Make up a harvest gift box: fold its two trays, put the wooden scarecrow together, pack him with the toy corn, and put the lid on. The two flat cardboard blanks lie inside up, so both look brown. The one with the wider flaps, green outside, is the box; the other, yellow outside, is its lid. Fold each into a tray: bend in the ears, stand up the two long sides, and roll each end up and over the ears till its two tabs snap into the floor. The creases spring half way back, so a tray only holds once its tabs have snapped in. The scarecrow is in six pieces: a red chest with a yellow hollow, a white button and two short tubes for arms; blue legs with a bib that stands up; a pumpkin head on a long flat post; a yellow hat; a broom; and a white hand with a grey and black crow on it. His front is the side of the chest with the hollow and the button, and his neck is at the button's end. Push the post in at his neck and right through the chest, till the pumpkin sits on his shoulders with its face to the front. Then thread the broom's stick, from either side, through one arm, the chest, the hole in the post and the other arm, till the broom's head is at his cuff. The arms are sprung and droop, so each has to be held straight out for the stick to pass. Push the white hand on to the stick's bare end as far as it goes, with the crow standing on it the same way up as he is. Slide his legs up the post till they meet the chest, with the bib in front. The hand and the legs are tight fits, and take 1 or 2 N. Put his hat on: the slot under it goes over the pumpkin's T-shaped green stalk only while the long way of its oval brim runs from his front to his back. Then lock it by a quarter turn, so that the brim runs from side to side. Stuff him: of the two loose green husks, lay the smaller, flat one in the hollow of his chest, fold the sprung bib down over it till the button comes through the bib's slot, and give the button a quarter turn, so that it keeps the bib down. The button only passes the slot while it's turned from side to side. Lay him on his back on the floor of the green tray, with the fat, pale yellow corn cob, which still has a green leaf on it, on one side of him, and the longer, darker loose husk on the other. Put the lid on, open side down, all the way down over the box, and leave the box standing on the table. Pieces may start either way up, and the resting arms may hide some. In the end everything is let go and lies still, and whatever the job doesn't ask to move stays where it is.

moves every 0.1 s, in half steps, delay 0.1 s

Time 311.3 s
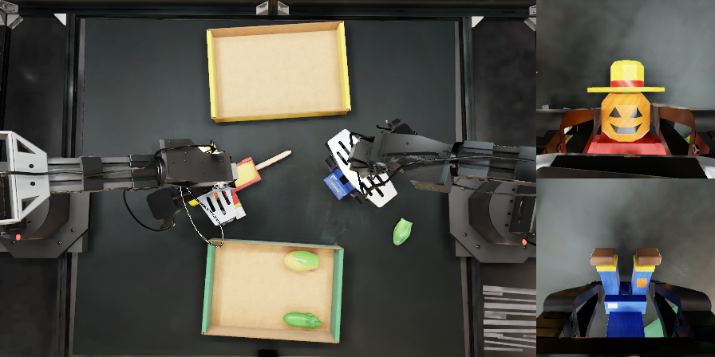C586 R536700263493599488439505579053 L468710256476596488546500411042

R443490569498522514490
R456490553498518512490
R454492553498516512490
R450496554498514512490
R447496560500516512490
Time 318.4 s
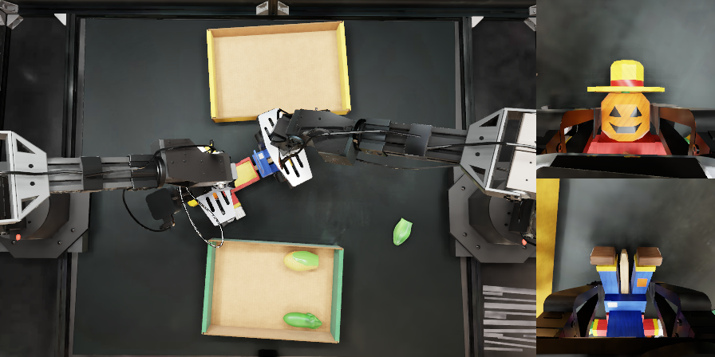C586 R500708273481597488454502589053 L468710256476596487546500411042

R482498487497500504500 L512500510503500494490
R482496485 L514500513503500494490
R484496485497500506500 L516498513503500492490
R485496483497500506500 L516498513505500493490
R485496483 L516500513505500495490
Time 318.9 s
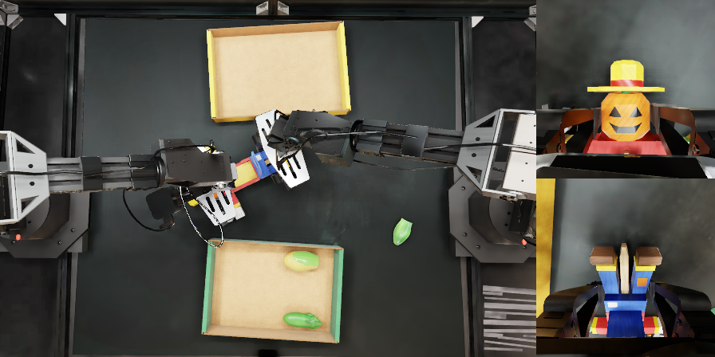C586 R499708272480597488454502589053 L468710256476596488545500411042

R486496485 L514500513503500494490
R486496485 L514498513503498494490
R486496485 L514498513503498494490
R486494485 L514498513503498494490
R488496486 L514500513503498494490
R486494485 L516498513503498492490
R486494485 L516498513503498492490
R486496485 L514500513503498494490
R486496485 L514500513503498494490
R494498491500498502490 L511500508503498496490
R498500500502498500490 L507500505500498498490
R502500502 L504500503500498500490
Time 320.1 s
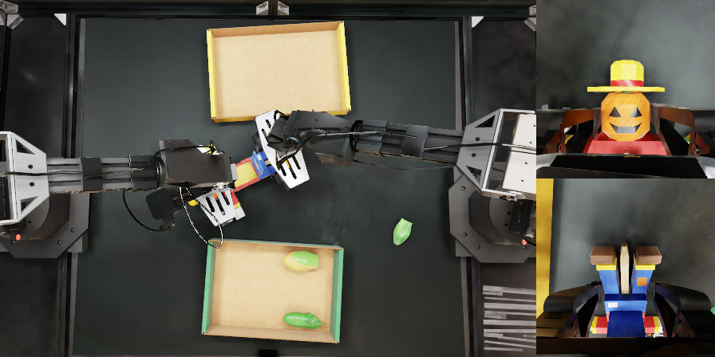C586 R499708272480597487454502589053 L468710256476596488545500411042

R506502509504498499490 L496502497
R507502507
R505500505
R505500505500500498516
R505500505500500498516
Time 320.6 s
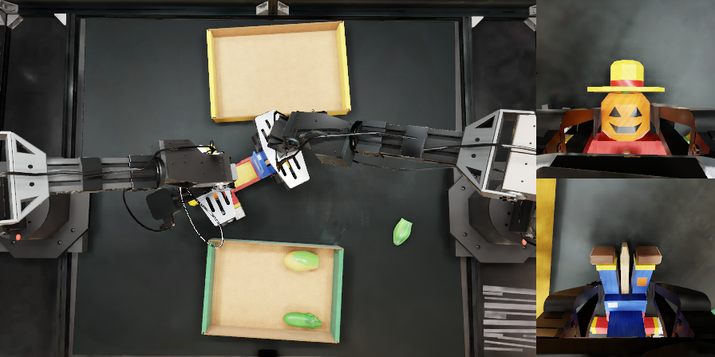C586 R499708272481597488453501588056 L468710256476596488546500411042

R505502505500500498512
R503502505
R503502505
R501500504
R501500504
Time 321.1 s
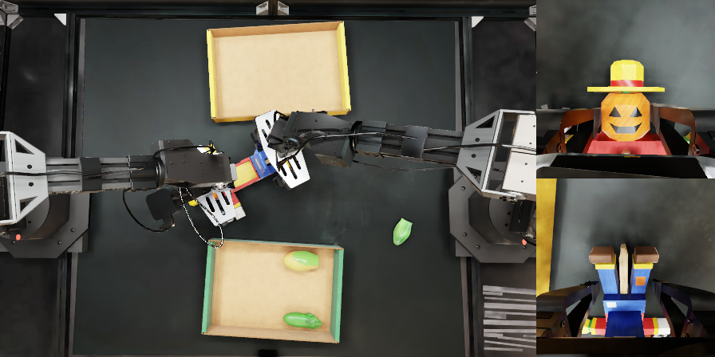C586 R500709272481598488453502588067 L468710256477597488546500411042

R501500504
R501498504
R507472507
R511442508
R510432510
R510424512
R512426510
R510428510
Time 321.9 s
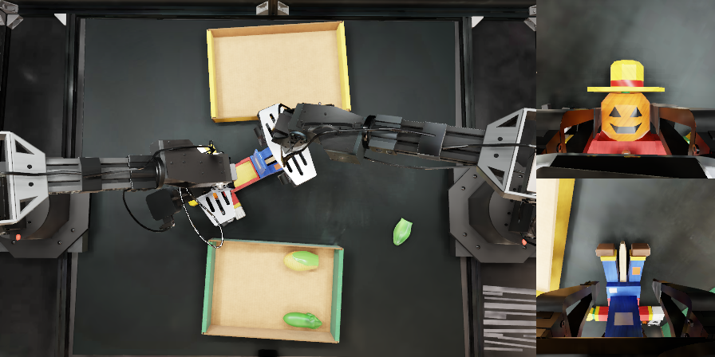C586 R502697273482598488453502588067 L468710256477597488546500411042

R505452507
R505460507
R505462505
R505460505
R503464505
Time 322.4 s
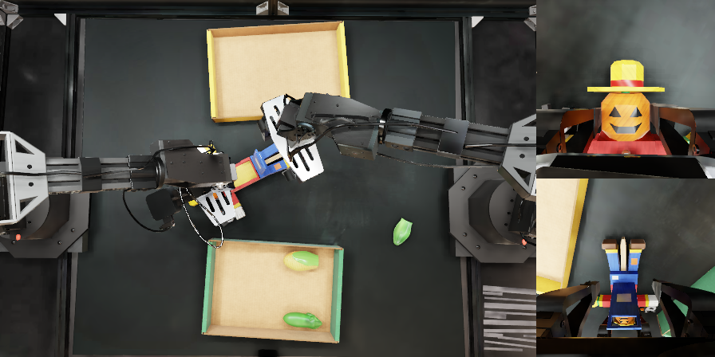C586 R504689274482598488453502588067 L468710256477597488546500411042

R503470507
R503472507
R503474507
R503474507
R503474505
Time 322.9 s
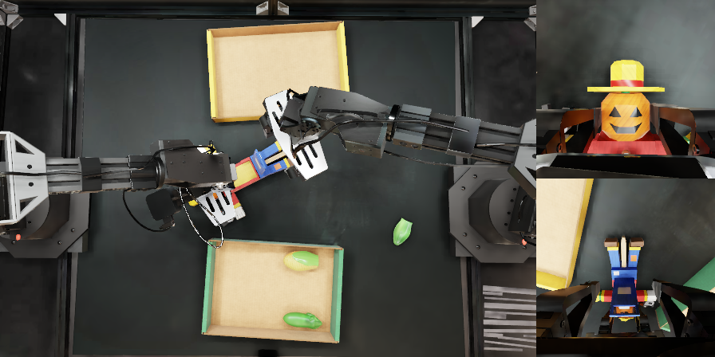C586 R505684275482598488453502588067 L468710256477597488546500411042

R501480504
R499488504
R497490504
R497490504
R500492502
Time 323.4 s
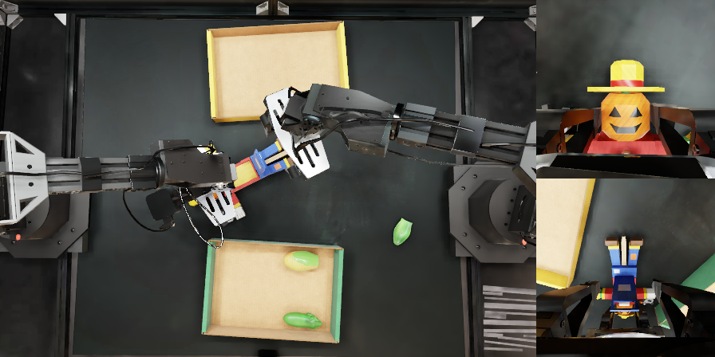C586 R505683275482598488453502588067 L468710256477597488546500411042

R500494502
R500494502
R500496502
hold
hold
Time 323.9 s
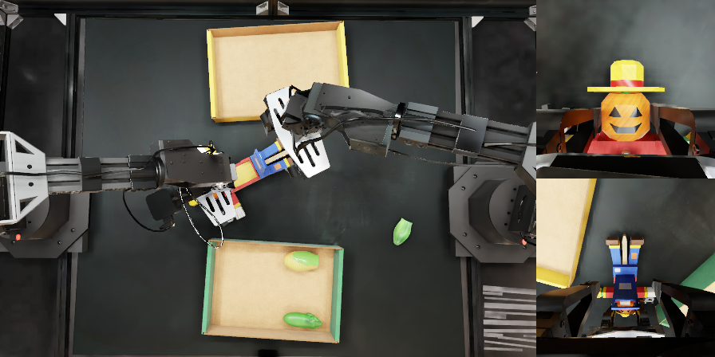C586 R505682275482598488453502588067 L468710256477597488546500411042

hold
R525508486500496498484
R550516470503494494484
R569526457504492491490
R549524462501492492500
R552526459502490490500
